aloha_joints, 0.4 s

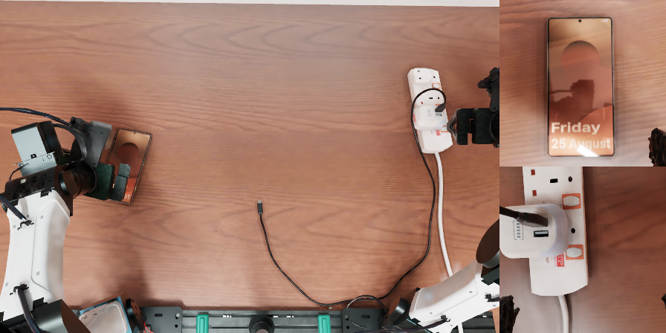R joints -30 108 82 -46 -16 -31, 386 -427 107, 39 7 -92, 5 -100 -6, 95. L joints 19 75 45 -36 17 31, 291 314 101, 47 -12 -88, -24 -97 0, 94. Camera 31 35 888, 32 -1 -95, 1 -100 1
[0.339, 1.308, 0.791, -0.624, 0.290, 0.541, 0.99, -0.523, 1.880, 1.431, -0.807, -0.274, -0.533, 1.00]

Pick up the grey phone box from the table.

[0.339, 1.308, 0.791, -0.624, 0.290, 0.541, 1.00, -0.578, 1.898, 1.774, -1.117, -0.355, -0.544, 1.00]
